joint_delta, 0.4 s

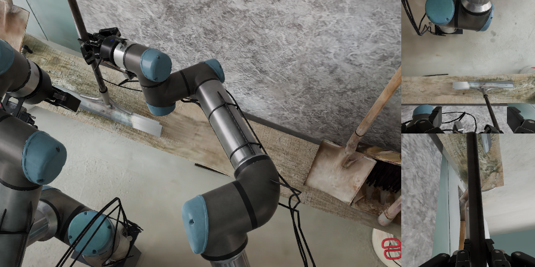R joints 136 -43 58 -165 -62 -9, 479 542 804, 21 88 -44, -96 27 9, 23. L joints 84 -124 80 -58 -88 -6, 212 425 1028, 21 1 -98, 0 100 1, 87. Camera -78 -40 1994, 33 13 -94, 38 -93 0

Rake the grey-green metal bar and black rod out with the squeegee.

R614487582399387517477
